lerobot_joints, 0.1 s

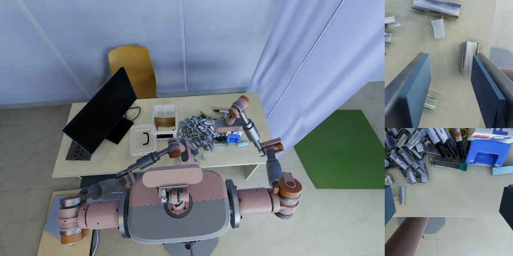R joints 152 -76 -116 -100 44 137 42, 435 -263 234, 18 -2 -98, -1 -100 1, 77. L joints -115 -102 158 -91 -26 88 8, 359 -75 54, 1 -39 -92, -99 -11 4, 29. Camera -108 -50 1261, 50 -2 -87, -8 -100 -2
{"right_j1.pos": 151.7, "right_j2.pos": -75.9, "right_j3.pos": -116.2, "right_j4.pos": -100.0, "right_j5.pos": 43.9, "right_j6.pos": 137.5, "right_j7.pos": 42.5, "right_grip.pos": 99, "left_j1.pos": -114.5, "left_j2.pos": -101.6, "left_j3.pos": 158.4, "left_j4.pos": -91.2, "left_j5.pos": -25.5, "left_j6.pos": 87.6, "left_j7.pos": 7.5, "left_grip.pos": 37}

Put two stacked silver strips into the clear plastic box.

{"right_j1.pos": 151.7, "right_j2.pos": -75.9, "right_j3.pos": -116.2, "right_j4.pos": -100.0, "right_j5.pos": 43.9, "right_j6.pos": 137.5, "right_j7.pos": 42.5, "right_grip.pos": 100, "left_j1.pos": -112.0, "left_j2.pos": -101.9, "left_j3.pos": 159.9, "left_j4.pos": -92.1, "left_j5.pos": -23.7, "left_j6.pos": 86.0, "left_j7.pos": 12.6, "left_grip.pos": 37}
